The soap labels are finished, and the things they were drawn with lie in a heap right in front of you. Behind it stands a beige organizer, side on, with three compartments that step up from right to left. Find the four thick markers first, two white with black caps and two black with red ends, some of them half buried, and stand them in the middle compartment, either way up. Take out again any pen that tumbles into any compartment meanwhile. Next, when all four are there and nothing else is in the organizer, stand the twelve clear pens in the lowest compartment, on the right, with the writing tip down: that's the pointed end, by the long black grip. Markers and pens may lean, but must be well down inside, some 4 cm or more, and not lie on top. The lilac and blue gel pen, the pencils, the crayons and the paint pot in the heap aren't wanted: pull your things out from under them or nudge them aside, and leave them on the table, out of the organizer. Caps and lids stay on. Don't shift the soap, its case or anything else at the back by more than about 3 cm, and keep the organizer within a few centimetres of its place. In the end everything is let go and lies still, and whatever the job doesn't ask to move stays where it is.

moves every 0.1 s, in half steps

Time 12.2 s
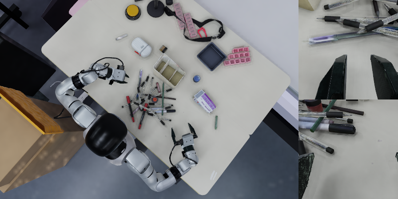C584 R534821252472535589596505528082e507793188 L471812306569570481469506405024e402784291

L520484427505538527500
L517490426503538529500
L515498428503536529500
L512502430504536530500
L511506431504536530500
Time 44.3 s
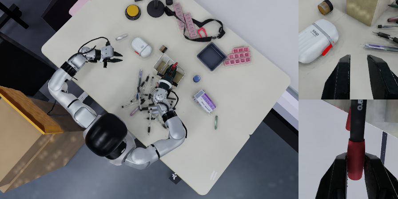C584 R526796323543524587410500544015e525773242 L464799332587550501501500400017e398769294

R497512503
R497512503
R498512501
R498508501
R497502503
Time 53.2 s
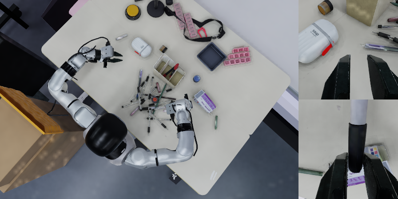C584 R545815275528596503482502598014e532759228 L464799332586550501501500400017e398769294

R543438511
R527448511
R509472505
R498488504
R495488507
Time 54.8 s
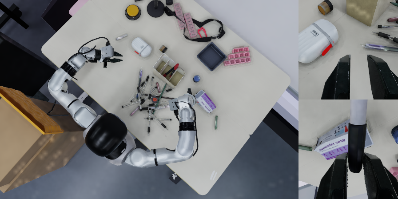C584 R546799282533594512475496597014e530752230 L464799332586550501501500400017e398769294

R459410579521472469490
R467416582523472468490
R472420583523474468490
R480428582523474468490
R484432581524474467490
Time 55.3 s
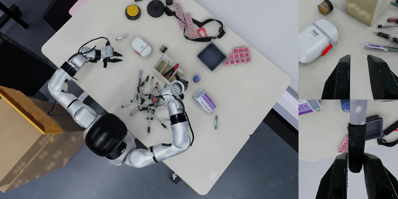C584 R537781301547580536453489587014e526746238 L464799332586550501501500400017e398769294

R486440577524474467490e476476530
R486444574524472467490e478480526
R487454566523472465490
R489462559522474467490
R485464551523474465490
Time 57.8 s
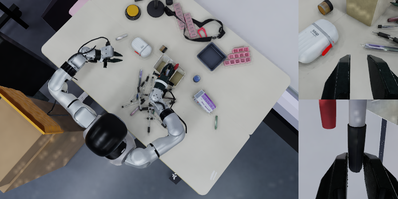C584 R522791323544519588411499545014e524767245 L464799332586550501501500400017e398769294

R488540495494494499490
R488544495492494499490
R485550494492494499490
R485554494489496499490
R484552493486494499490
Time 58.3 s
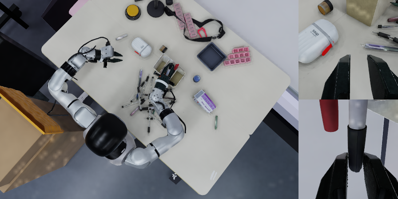C584 R523792323546515588412497546014e523769245 L464799332586550501501500400017e398769294

R482550491486494499490
R481548490486492499490
R482544491487494500490
R492504499
R492500499
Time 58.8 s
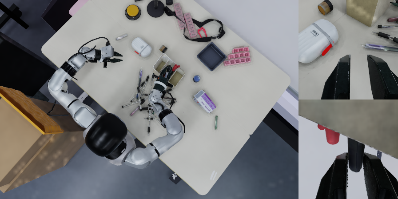C584 R521799322543522587410501544014e523771246 L464799332586550501501500400017e398769294

R493500501
R494500499
hold
hold
hold
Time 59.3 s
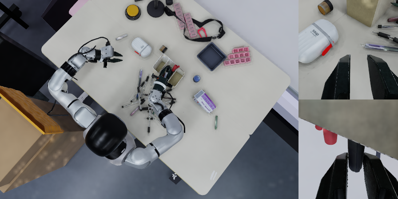C584 R520799322543522588410501544014e523771246 L464799332586550501501500400017e398769294

hold
hold
R500500500500500500514
R500500500500500500508
R500500500500500500505
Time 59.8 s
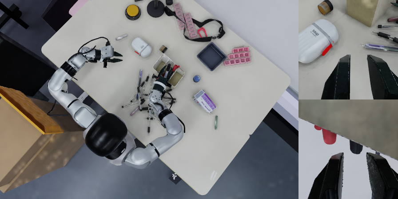C584 R520799322542522588410501543022e523771245 L464799332586550501501500400017e398769294

hold
hold
hold
R489486478
R479472453
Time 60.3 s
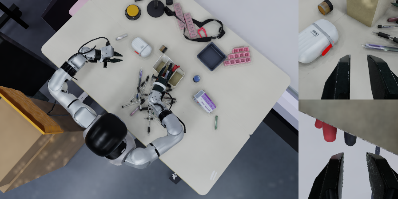C584 R519798320543522588410501543022e523770245 L464799332586550501501500400017e398769294

R470470442497502505504
R461478444492504512500
R468492452485512523500
R474504456479518531500
R478512458475520536500
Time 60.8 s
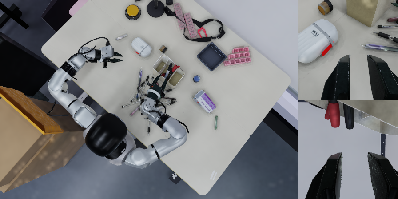C584 R513794309545534582414493550025e526765242 L464799332586550501501500400017e398769294

R477516457474522537500
R473518455474522537500
R473520455474522537500
R472520453474522537500
R472524451472522539500
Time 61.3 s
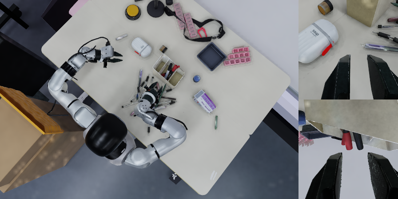C584 R508797299546560566427483566025e525764244 L464799332586550501501500400017e398769294

R471528449472522539500
R468530449472522539500e492470515
R469532447472522539500
R471542443469524538500
R472540445469524538500
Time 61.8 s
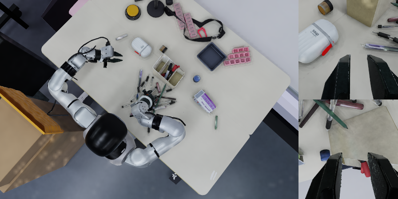C584 R501803289535581546444479580025e524762246 L464799332586550501501500400017e398769294

R472536448471524537500
R473534452471522537500
R473534455472522539500
R473532458472522539500e505512491
R475530461474522537500e507508489
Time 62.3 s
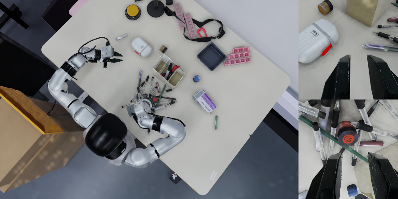C584 R496810280517596525464483592025e524765245 L464799332586550501501500400017e398769294

R478530464473522536500
R479530468474520535500
R486520480482514525500
R489516486485512523500
R490516488485512520500e507496489
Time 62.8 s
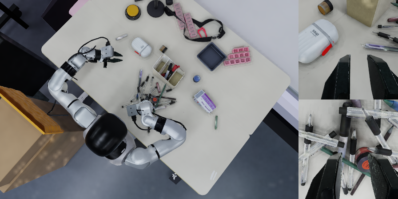C584 R492815275498600510479490597025e525769242 L464799332586550501501500400017e398769294

R490516488484512521500e506492492
R494514487486508517500
R493518485483510520500
R492516491482512522500
R492516494482514525500
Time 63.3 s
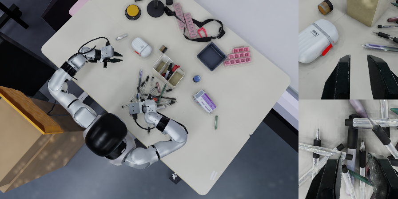C584 R491818273485599500489498599025e526769240 L464799332586550501501500400017e398769294

R493510495488508517500e504498492
R495504497495504509500e505490496
R495502494497500505500
R495506491495500504500
R496504493
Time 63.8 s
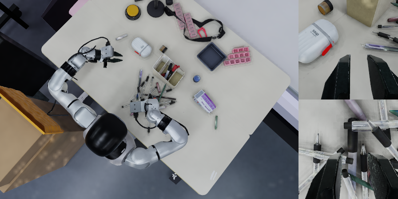C584 R491818273481598498491500600025e527769239 L464799332586550501501500400017e398769294

R496504493
R496502495
hold
hold
hold
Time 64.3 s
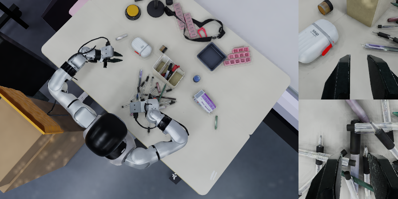C584 R491819273480598497492501600025e527769239 L464799332586550501501500400017e398769294

hold
R500522500500500503500
R497544500
R498554501500498503500
R502548506
R505538506
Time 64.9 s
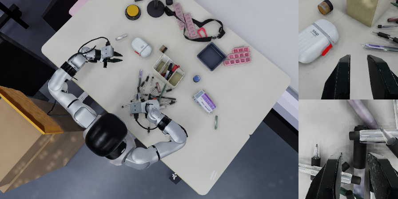C584 R490828272477597495492503600025e526774238 L464799332586550501501500400017e398769294

R504530505
R504516505
R501506504
R490500503
R476500502
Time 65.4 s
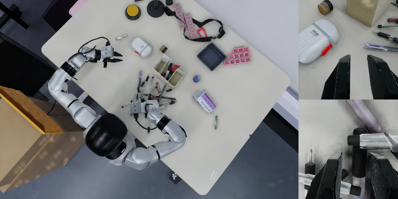C584 R489831272477597495491503600025e525776239 L464799332586550501501500400017e398769294

R469498500
R466498500
R480498501
R493498501
R511500504
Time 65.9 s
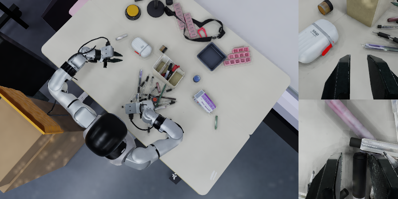C584 R484831271477597495492503600025e523777241 L464799332586550501501500400017e398769294

R521502506
R529504507
R529506507
R517504504
R511502504
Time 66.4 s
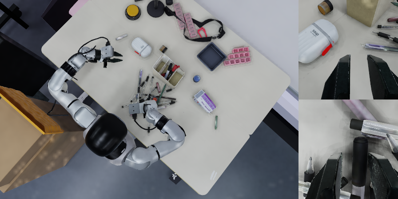C584 R488832272477597495490502599025e525777239 L464799332586550501501500400017e398769294

R508502504502502499474
R507502502502502499474
R506500501500502497487
R506502501500502497487
R504502499500502497487
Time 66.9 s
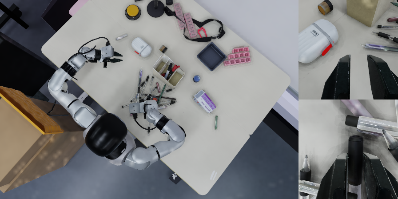C584 R488832273477597497490501600014e525776238 L464799332586550501501500400017e398769294

R503482500499500514490
R503464500497502531490
R494446502497498547490
R488440505499496552490
R492438506499496552490
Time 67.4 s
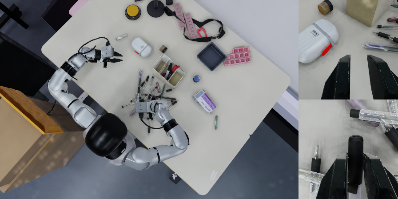C584 R491825272456589494493503600014e528776232 L464799332586550501501500400017e398769294

R496434508501496554490
R500432510501496554490
R505432509501498554490
R500432510503498547490
R494432508503498541490e504482502
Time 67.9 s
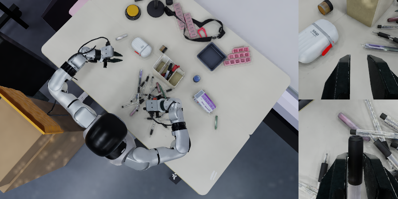C584 R492814272428569492492503600014e529776229 L464799332586550501501500400017e398769294

R470430504505498527490e508468504
R448432499503498516490
R437424495502498509490
R442410496501498507490
R462432498
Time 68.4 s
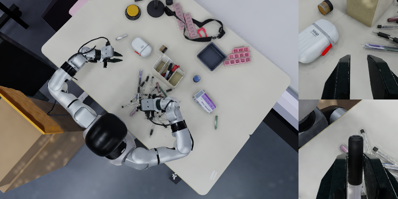C584 R484800272423563492491503600014e530769230 L464799332586550501501500400017e398769294

R479462499502498506490
R490484500
R493486504
R493486504
R493486504
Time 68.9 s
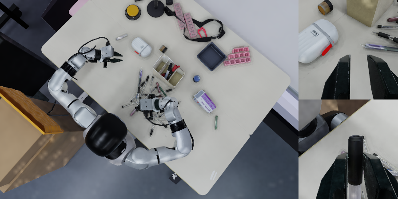C584 R483798272422563492491503600014e531767230 L464799332586550501501500400017e398769294

R494488502
R496492501
R498496501
hold
hold
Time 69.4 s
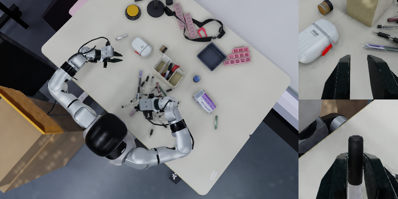C584 R482796272422562492491501600014e531767231 L464799332586550501501500400017e398769294

hold
hold
R499474521502514509490
R499450540506528516490
R507436559509538521490
R516436567509540524490
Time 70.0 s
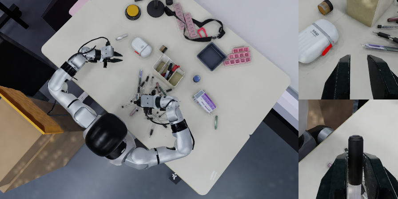C584 R482788279416555506505497600014e531766231 L464799332586550501501500400017e398769294

R527438576509542524490
R534442581509542524490
R539450579509540521490
R541456575509538521490
R535468554507528515490
